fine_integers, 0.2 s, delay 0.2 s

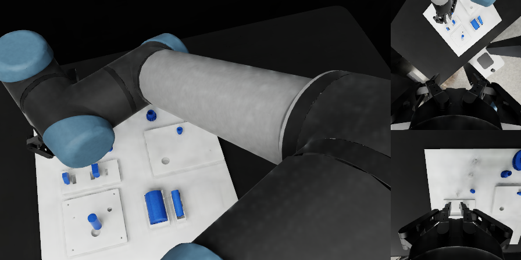R 546 118 74, 0 0 -100, -5 -100 0, 26. L 326 249 324, 1 1 -100, -69 -73 -2, 85. Camera 149 6 757, 48 -16 -86, -30 -95 1
54611,11834,7421,-31370,822,-53,2551,32554,24921,32397,-29046,11552,-26,8493

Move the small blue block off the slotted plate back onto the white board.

52636,15218,6698,-31383,902,-11,2548,32552,24923,32392,-29046,11552,-25,8499
